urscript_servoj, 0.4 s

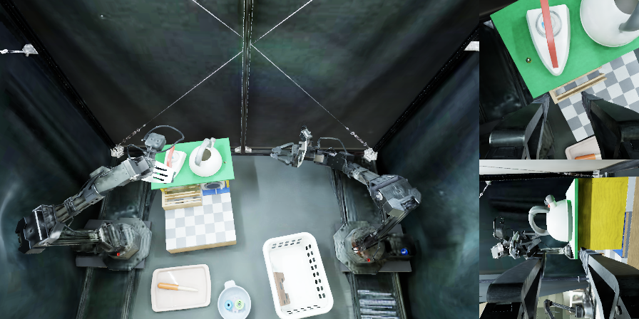R joints -66 8 36 115 67 -49, 307 -116 245, 13 99 1, 0 1 -100, 36. L joints 29 -27 9 17 91 -45, 174 276 335, 39 -11 -92, -26 -97 1, 35. Camera -218 11 1244, 44 0 -90, 2 -100 0
servoj([-1.1483, 0.1345, 0.6220, 2.0023, 1.1731, -0.8471]) # right
rq_move(101) # right
servoj([0.4997, -0.4678, 0.1592, 0.2943, 1.5797, -0.7832]) # left
rq_move(107) # left

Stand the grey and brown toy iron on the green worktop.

servoj([0.4378, -0.4856, 0.1840, 0.3255, 1.5842, -0.8192]) # left
rq_move(104) # left
